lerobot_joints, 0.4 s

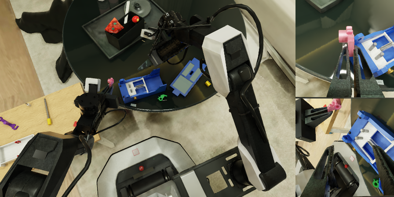R joints 6 147 -121 49 53 -13, 473 -150 154, 5 82 -58, 46 -53 -71, 49. L joints -37 143 -66 -54 0 -8, 465 -8 108, 73 -54 -42, -54 -83 13, 7. Camera 157 -33 742, 31 -13 -94, -39 -92 0
{"right_j1.pos": 5.9, "right_j2.pos": 147.3, "right_j3.pos": -120.5, "right_j4.pos": 48.7, "right_j5.pos": 53.3, "right_j6.pos": -12.6, "right_grip.pos": 48, "left_j1.pos": -37.1, "left_j2.pos": 142.9, "left_j3.pos": -65.9, "left_j4.pos": -53.7, "left_j5.pos": -0.4, "left_j6.pos": -8.0, "left_grip.pos": 7}

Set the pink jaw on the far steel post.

{"right_j1.pos": 6.0, "right_j2.pos": 146.6, "right_j3.pos": -119.3, "right_j4.pos": 47.3, "right_j5.pos": 53.2, "right_j6.pos": -12.2, "right_grip.pos": 49, "left_j1.pos": -44.7, "left_j2.pos": 148.2, "left_j3.pos": -83.3, "left_j4.pos": -46.7, "left_j5.pos": 1.4, "left_j6.pos": -10.4, "left_grip.pos": 0}
